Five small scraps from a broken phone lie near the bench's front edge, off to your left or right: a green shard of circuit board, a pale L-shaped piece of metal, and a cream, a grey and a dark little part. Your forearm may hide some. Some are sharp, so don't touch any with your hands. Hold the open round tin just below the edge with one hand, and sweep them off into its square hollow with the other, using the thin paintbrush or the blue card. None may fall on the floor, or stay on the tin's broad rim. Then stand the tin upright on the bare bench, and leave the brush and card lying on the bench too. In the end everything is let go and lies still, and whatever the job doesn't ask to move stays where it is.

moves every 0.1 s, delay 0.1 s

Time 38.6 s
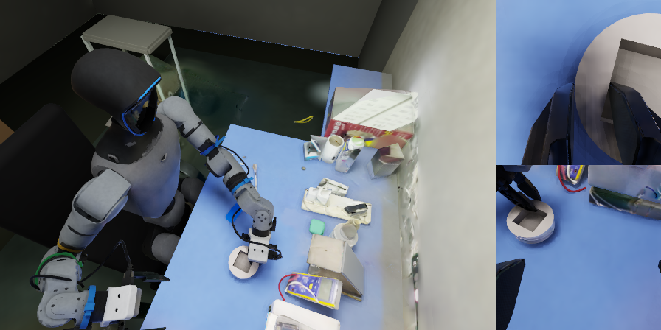C555 R463644263583556509509504400082e402641282 L510687292490581443401499515021e486641350

L499484499
L500490498
L501495498
L501496499
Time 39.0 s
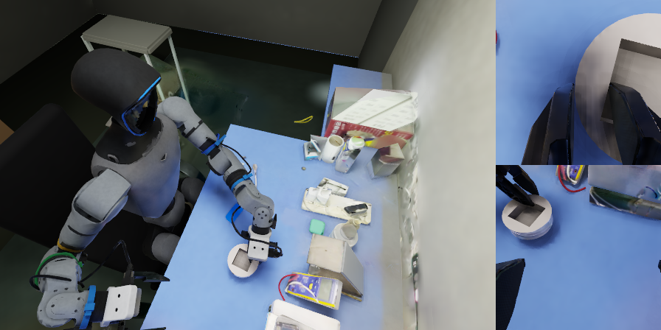C555 R463644263583556509509504400082e402641282 L510684291489581443401498516021e487641351

L501497499
L501496499
L502498499
L501498499
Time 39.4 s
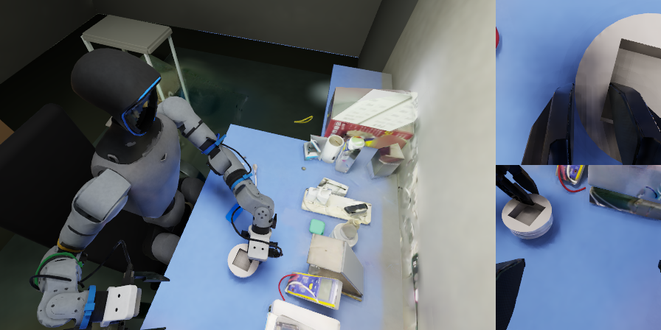C555 R463644263583556509509504400082e402641282 L510683291490581443401499516021e487641351

hold
hold
hold
R502501504500499500500 L499500506500498500490
R504502507500497500500 L499500512500496501490
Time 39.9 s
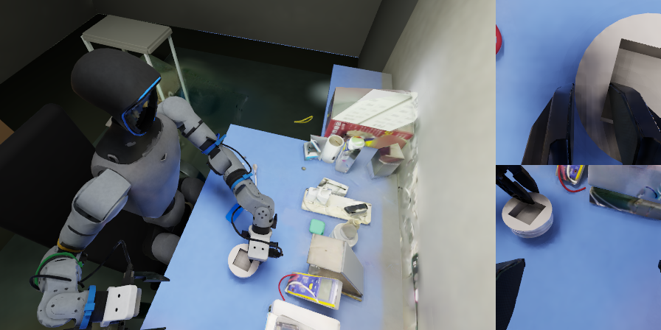C555 R463644263583556509509504400082e402642282 L510683292490581443401500516021e487641352

R506503510500496500500 L498499515500495500490
R504503508500497500500 L497498510500496500490
R505503509500496500496e495496501 L497498509500496500490
R505504510500496500500e495495501 L497499512500495500490
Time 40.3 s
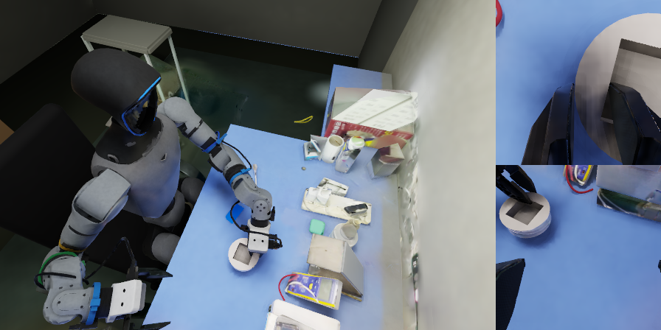C555 R465645266582556512512503401080e402642282 L510682296493581442401499510021e487645357

R507504514500494500500 L498500516500494500490
R508503513500494500500 L498499516499494500490
R507504514500494500500 L498498515499494500490
R507504513500494500500 L498498515499494500490
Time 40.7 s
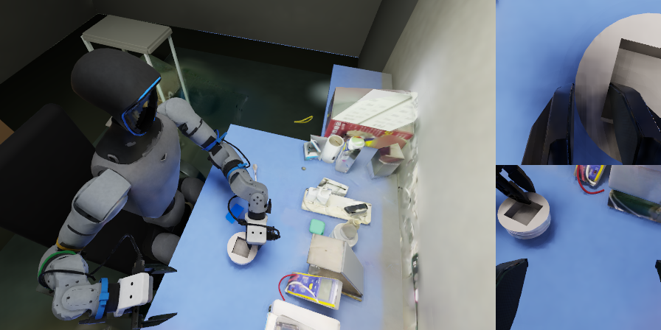C555 R467647270581556517518504402078e402642282 L509683302497582442400499504021e486648362

R507504513500495500500 L499498516499493500490
R507503512500495500500 L499498514499494500490
R506503512500495500500 L500498514499494500490
R506504513501495500500 L500499515500493500490
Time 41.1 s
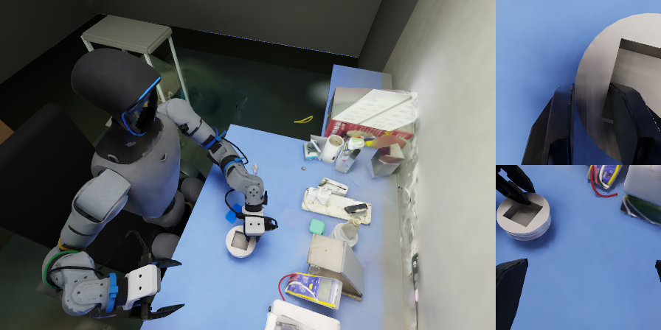C555 R469648274580556521524503403078e402642282 L508683307501581442400499498021e484651367

R507505514500494500500e499497498 L499499516500493500490
R507505514500494500500e498497498 L500499517500492500490
R507504515500494500500 L500499517499493500490
R508503515501494500500 L500499517499493500490
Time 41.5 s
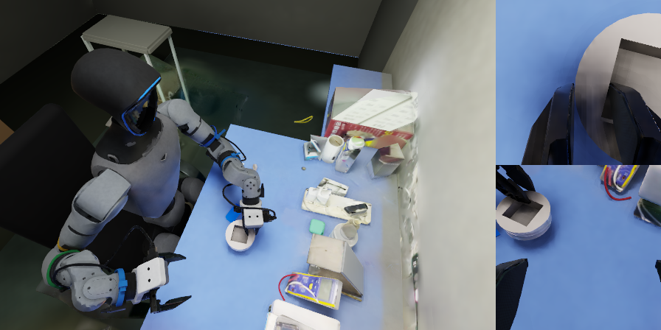C555 R472649278579556526529503404078e403642281 L507683313505582442400499490021e483653371

R507504515500494500500 L500499517499493500490
R506505514500494500500 L500499516499493500490
R506504513500495500492 L500499517500493500490
R507503513500495500492e501497495 L500499517500492500490
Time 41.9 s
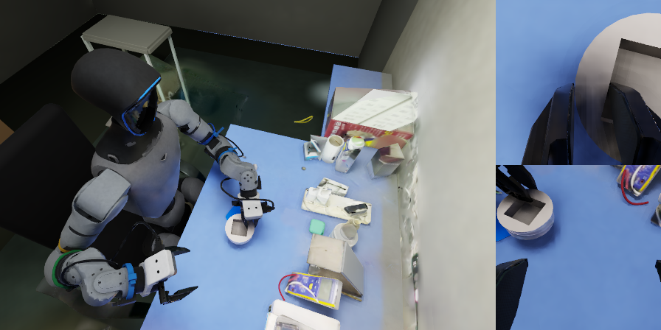C555 R474651282577556531536504407075e404642281 L507682319509581443401499484021e480655375

R507504513500495500500e501495494 L499500518500492500490
R507505516501493500500 L499501518499492501490
R508504515501494500500 L500500519500493500490
R507504514500494500500 L500500519500493500490
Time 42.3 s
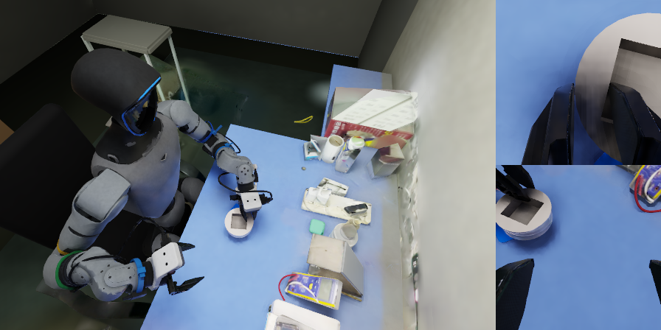C555 R476652286575556535541503409070e405642279 L506682324513581443403499476021e478656379

R506504514500494500500 L500500519500492500490
R505505514500495500500 L500500517499492500490
R507504513500495500500 L500500517500493500490
R507504513500495500500e504495492 L500500519500493500490
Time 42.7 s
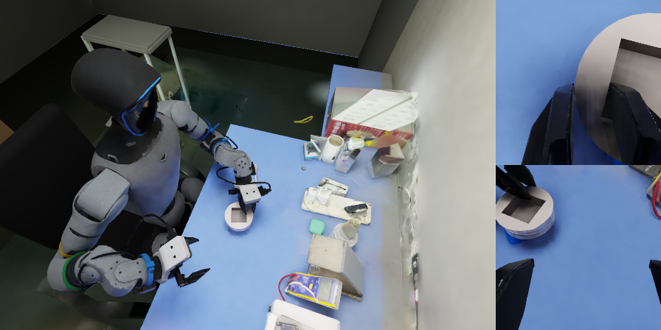C555 R479653291573556540546503411070e407642278 L506682330517581444405499469021e475657383

R507504513500495500500e504493491 L500501520500492500490
R506504515501494500500 L499501519500492500490
R507503515501494500500 L500500519500492500490
R507503514500494500500 L500500520501492500490
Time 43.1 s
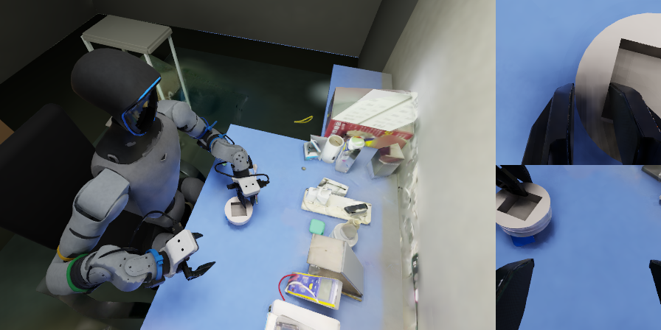C555 R481655295570557544552502414070e409641275 L505682335521581445408499462021e472658386

R507504514501494500500 L499501520501492500490
R505506513501495501500 L499502519500493500490e486504507
R506505512500495500493e507496493 L499502519500493500490
R507504512499495500493e508495492 L501501520501493500490
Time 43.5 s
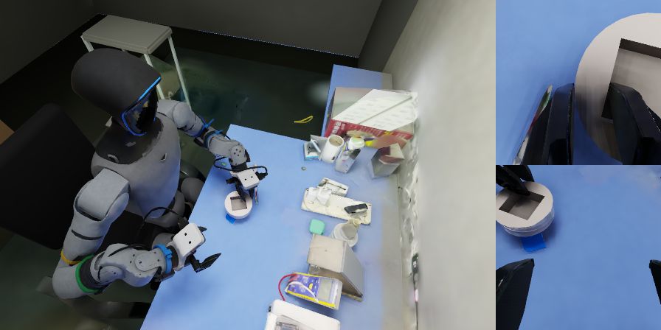C555 R483657299567557548557502418067e413642274 L505682341526581447411499454021e469658389

R507503514501494500500 L500500519501493500490
R507503515502494499500 L499501521501492500490
R507504514501495500500 L497501521500492501490
R507504513500495499500 L498501521500493500490
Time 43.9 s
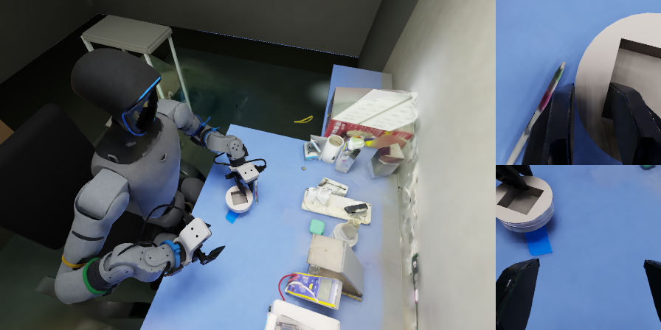C555 R485658304563556553562503422064e416641271 L505682347530581449414499448021e465658392

R507504512499495500500 L499501521501493500490
R506505511500496500500e511498494 L499501520501493500490
R507503512500495500500e512497494 L499501520501493500490e485503502
R506503514501495500500 L498502520501493501490e483503501
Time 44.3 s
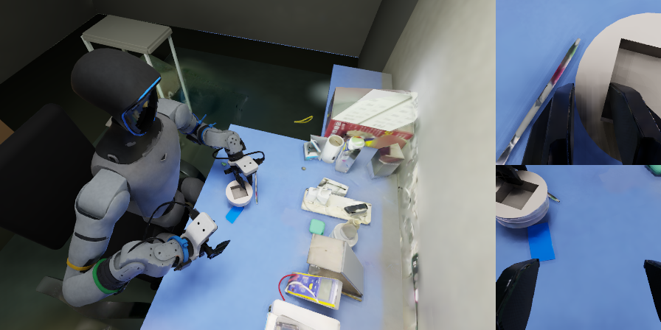C555 R487660307561558555566502425064e421642270 L504681353533580450418498443021e461659394

R507502515501494499500 L499502522502492500490
R507504514501494500500 L498503523502492500490
R508503513500495499500 L497502522501492500490
R507503513500495499500 L498501520501493500490
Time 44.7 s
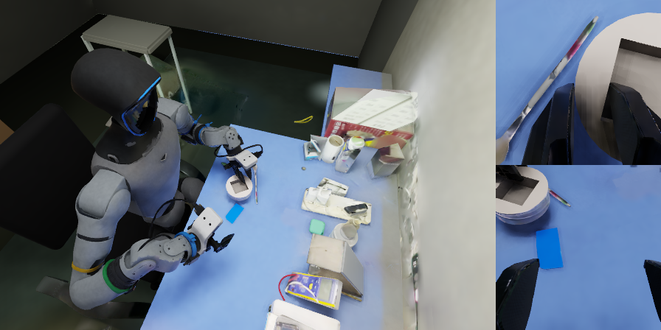C555 R490661312557557560571503430064e425642270 L504681359537581454423499436021e456659394

R507503513500495499500 L498501520501493501490
R507503512499495499500 L497502519501494501490
R508502513500495499493 L496502520500494501490
R508503512500495499493 L495502520500493501490
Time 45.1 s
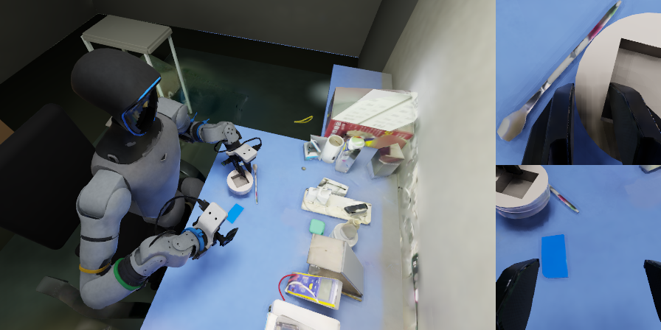C555 R492662316553557563575503434061e430643270 L504681365541581457428500430021e453659396

R508503513500495499500e515498499 L495502519500493501490
R508502513499494499500e515498499 L495502519500494501490
R507502514500494499500 L495502519500494502490
R507502514501494499500 L495502519500494502490
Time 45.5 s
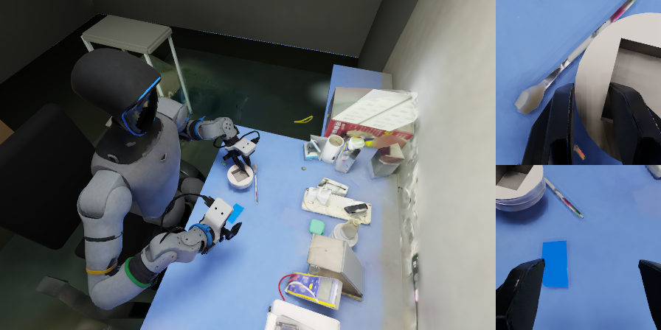C555 R494664320549558565579503438057e435643270 L504681371545580460434500425020e449659396

R507502513500494499500 L494503520501493502490
R508501513500495498500 L493504519501494502490
R508501513500495499500 L494503519500494502490
R508501513500495498500 L494503519500494502490
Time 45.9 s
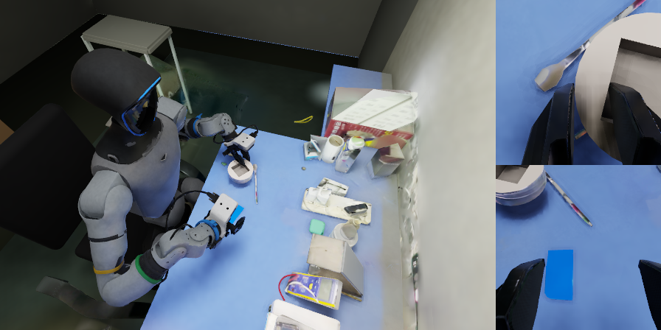C555 R496666324545558568582503443057e439644271 L504681376548580463439500421020e446658396

R508501513500494498500 L494504521500493502490
R508501514500494498500 L493504521501493503490
R509500514500494498500 L493503521501493503490
R508500514500494498500 L493503521501493503490
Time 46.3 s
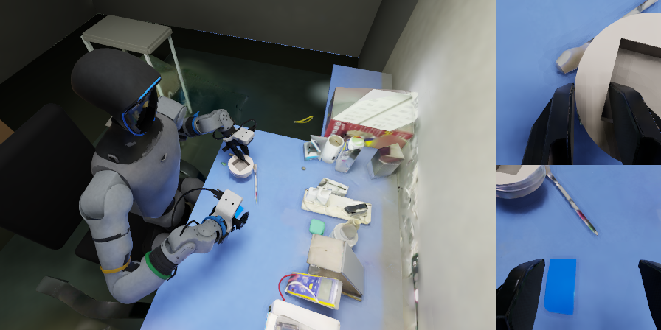C555 R499667328541558571585503448057e444644273 L503681382551580467445500416020e443658396

R509500513500494498500 L493504521501493502490
R508500513500494498500 L493504519500494502490
R508500513500494498493 L493504520500494503490
R508499513500494498493 L493504521500493503490
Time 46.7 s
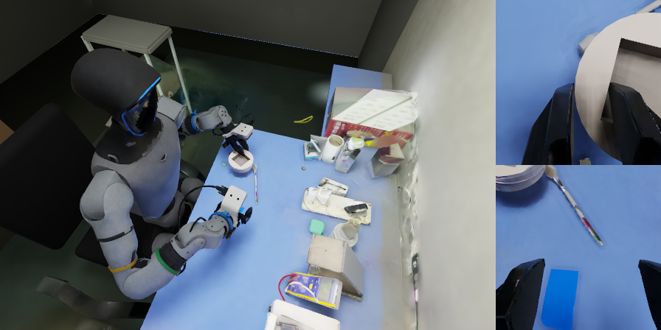C555 R501669332536558573588503453054e448645275 L503680388553579470451500413020e441658396

R509499514500494498500 L492504521500493503490
R509499514500494498500 L492503521501493502490
R509499514500494498500 L492503521501493502490
R509499514500494497500 L492504521501493503490
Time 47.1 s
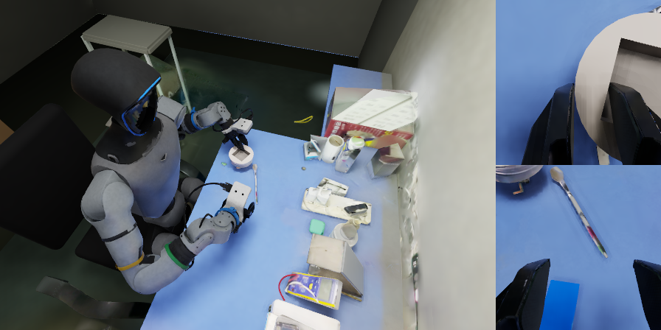C555 R503670336532558575591503459051e452645277 L502681394555579475458500409020e440657397

R509499514500494497500 L492504522500493503490e493493508
R509499513500495497500 L492504521500494503490e493493509
R509498513500495498500 L493503521500494502490
R509498513500494498500 L493502520501493502490
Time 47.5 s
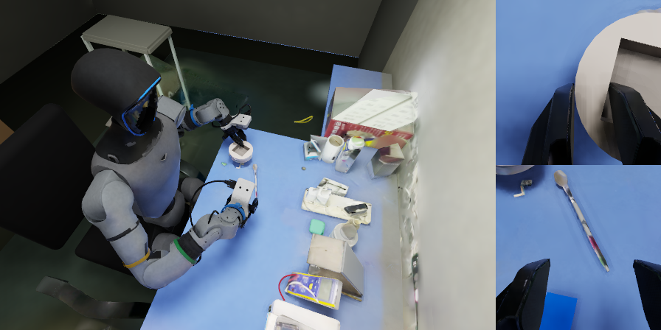C555 R505672340528558576593503464051e456644280 L501681399556580477464498407020e439657398

R509497513500494497500 L493502521501493502490
R508497512500495497500 L492502520501493503490
R508497512500495497500 L493502520501494503490
R507496511501495497500 L493502518501495503490
